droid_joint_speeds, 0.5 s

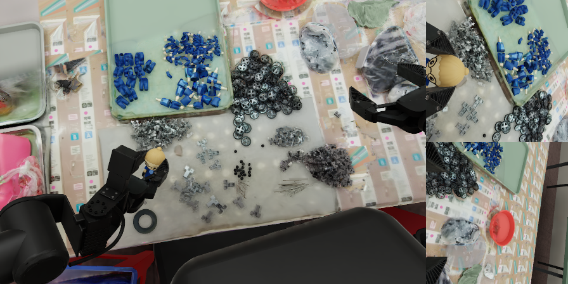R joints 26 -12 -32 -156 -2 71 42, 370 -337 239, 79 20 -58, 26 -97 2, 108. L joints -71 75 -121 -137 71 12 35, 310 146 101, 54 -39 -75, -59 -81 -1, 46. Camera 157 35 853, 22 -4 -97, -20 -98 0

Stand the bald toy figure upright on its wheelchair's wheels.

[0.00, 0.00, 0.00, 0.00, 0.00, 0.00, 0.00, 0.00, 0.56, -0.23, -0.13, 0.26, -0.60, -1.00, 0.62, 0.63]
